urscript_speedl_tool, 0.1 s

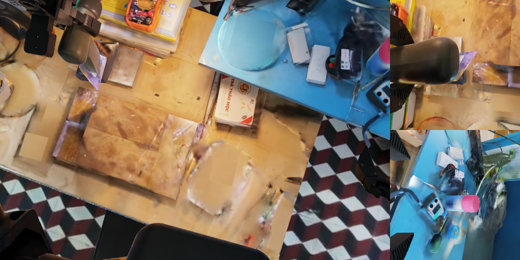R 394 874 129, -1 56 83, 100 -3 4, 108. L -264 964 413, 15 98 9, -97 12 23, 57. Camera 1169, 0 98 18, 100 0 0

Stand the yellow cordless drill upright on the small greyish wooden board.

speedl(in_tool([0.000, 0.000, 0.000, 0.00, 0.00, 0.00]), a=5) # right
rq_move(0) # right
speedl(in_tool([0.012, 0.003, 0.002, 0.02, -0.08, 0.00]), a=5) # left
rq_move(215) # left
